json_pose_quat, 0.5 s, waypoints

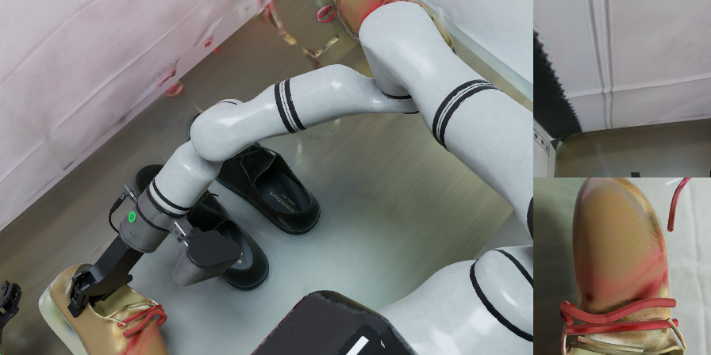R 344 129 176, 6 83 -56, 18 54 82, 10. L 435 217 183, 58 -10 -81, -15 -99 1, 66. Camera 110 19 1024, 20 -21 -96, -73 -68 0
{"right": {"position": [0.344, 0.129, 0.176], "rotation": [0.016, -0.097, -0.877, -0.470], "gripper": 0.010}, "left": {"position": [0.435, 0.217, 0.183], "rotation": [0.028, 0.948, -0.072, 0.309], "gripper": 0.066}}

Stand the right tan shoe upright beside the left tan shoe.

{"right": {"position": [0.327, 0.041, 0.222], "rotation": [0.015, 0.137, -0.905, -0.403], "gripper": 0.000}}
